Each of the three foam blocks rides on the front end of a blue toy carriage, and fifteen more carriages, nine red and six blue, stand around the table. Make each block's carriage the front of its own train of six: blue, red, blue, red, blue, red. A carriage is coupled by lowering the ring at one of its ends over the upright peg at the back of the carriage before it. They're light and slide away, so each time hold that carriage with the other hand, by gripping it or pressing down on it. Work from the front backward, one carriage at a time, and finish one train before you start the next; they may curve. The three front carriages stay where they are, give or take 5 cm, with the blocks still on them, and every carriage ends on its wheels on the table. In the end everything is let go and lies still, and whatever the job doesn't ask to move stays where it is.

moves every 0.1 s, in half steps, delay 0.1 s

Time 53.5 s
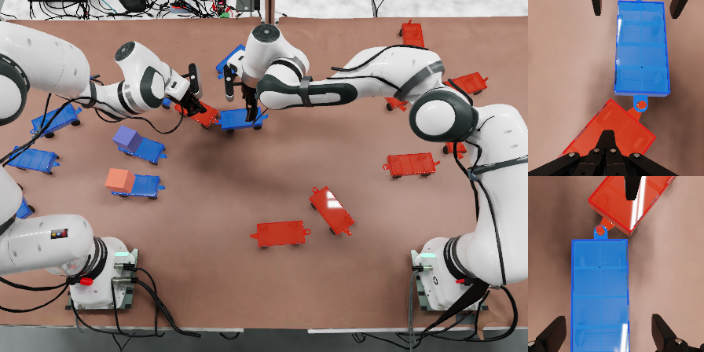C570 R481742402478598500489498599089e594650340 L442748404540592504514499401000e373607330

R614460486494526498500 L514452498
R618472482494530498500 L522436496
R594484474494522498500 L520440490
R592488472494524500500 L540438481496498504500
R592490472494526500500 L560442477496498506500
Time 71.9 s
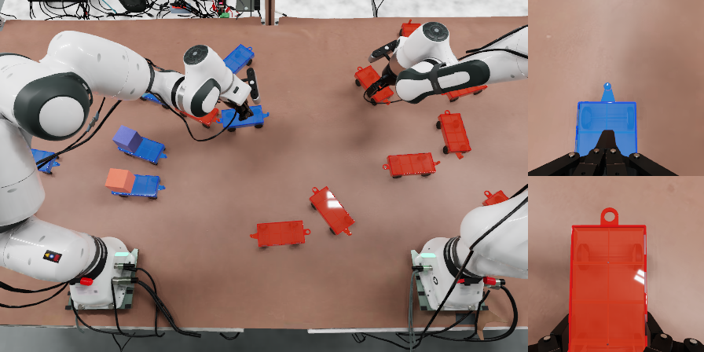C570 R602755427489598518586500551072e646617333 L484748399534594505512501401000e396615332

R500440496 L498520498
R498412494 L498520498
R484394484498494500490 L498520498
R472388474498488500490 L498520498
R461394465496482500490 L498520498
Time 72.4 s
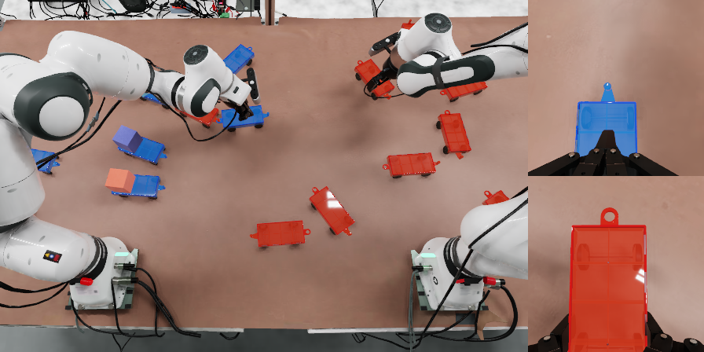C570 R600746429490598519586499551072e646615331 L484748399534594505512501401000e396615332

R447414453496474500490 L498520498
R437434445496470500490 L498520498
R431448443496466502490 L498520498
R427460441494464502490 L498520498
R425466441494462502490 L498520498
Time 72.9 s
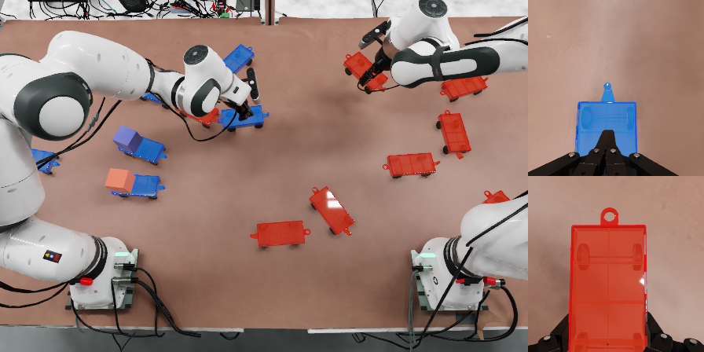C570 R587734425487598517577499563072e644609326 L484748399534594505512501401000e396615332

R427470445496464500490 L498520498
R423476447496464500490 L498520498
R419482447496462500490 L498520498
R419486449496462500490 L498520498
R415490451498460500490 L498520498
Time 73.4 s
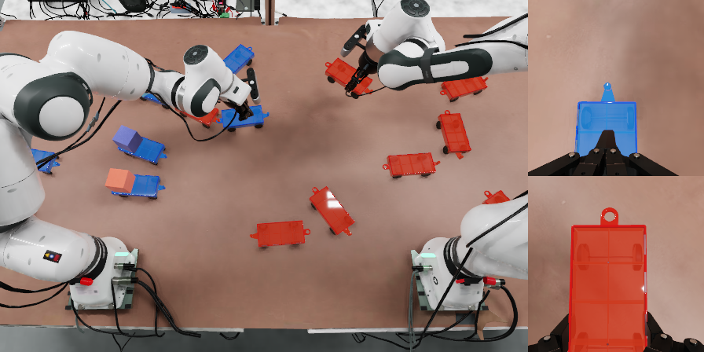C570 R570730417484598513561499580072e640608325 L484748399534594505512501401000e396615332

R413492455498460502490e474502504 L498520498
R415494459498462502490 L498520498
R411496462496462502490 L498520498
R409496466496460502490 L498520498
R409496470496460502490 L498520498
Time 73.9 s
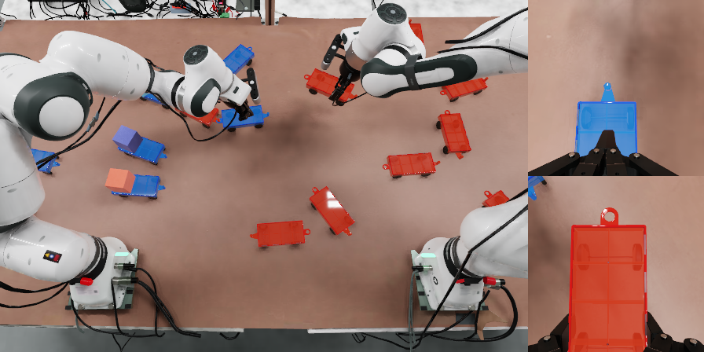C570 R556730410483598510544498590072e636608326 L484748399534594505512501401000e396615332

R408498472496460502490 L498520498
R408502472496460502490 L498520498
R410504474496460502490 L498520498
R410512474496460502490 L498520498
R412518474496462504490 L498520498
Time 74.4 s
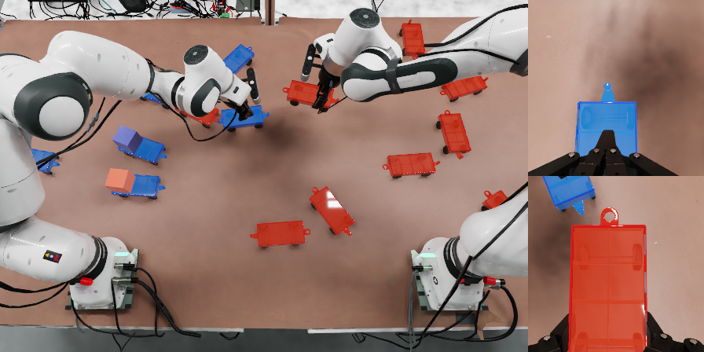C570 R538732403482598505521499598072e630613331 L484748399534594505512501401000e396615332

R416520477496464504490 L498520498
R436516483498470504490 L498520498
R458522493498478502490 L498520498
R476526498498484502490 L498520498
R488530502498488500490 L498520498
